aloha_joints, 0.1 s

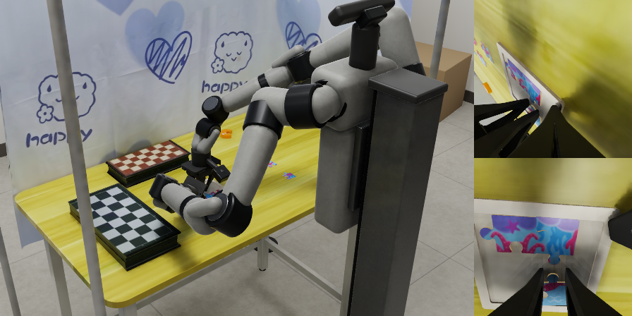R joints -56 -19 -83 -35 -45 -37 -53, 420 139 15, 0 1 -100, -7 100 1, 19. L joints 18 52 4 -114 -84 -56 -5, 371 183 13, 35 -67 -65, -9 67 -74, 0. Camera -818 1024 969, 67 -55 -49, -64 -77 0
[0.310, 0.904, 0.074, -1.995, -1.471, -0.983, -0.081, 0.00, -0.969, -0.335, -1.457, -0.604, -0.781, -0.650, -0.926, 0.21]

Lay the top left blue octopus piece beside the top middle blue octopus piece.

[0.328, 0.910, 0.059, -1.983, -1.487, -0.984, -0.104, 0.00, -0.965, -0.334, -1.457, -0.603, -0.782, -0.649, -0.924, 0.22]
